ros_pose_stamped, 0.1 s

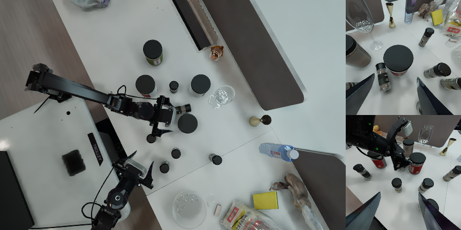R 268 -129 194, 70 49 -51, 57 -82 0, 65. L 436 -39 139, 64 -49 -59, -60 -80 1, 85. Camera 417 -87 948, 4 8 -100, 91 -42 0
right_pose: {position: {x: 0.2676, y: -0.1288, z: 0.1937}, orientation: {x: -0.830, y: -0.260, z: -0.470, w: 0.149}}
right_gripper: {position: 0.0655}
left_pose: {position: {x: 0.4362, y: -0.0388, z: 0.1387}, orientation: {x: 0.845, y: -0.283, z: 0.429, w: 0.147}}
left_gripper: {position: 0.0853}

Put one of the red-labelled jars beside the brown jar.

right_pose: {position: {x: 0.2675, y: -0.1286, z: 0.1938}, orientation: {x: -0.830, y: -0.261, z: -0.471, w: 0.150}}
right_gripper: {position: 0.0659}
left_pose: {position: {x: 0.4403, y: -0.0427, z: 0.1309}, orientation: {x: 0.845, y: -0.283, z: 0.429, w: 0.147}}
left_gripper: {position: 0.0858}
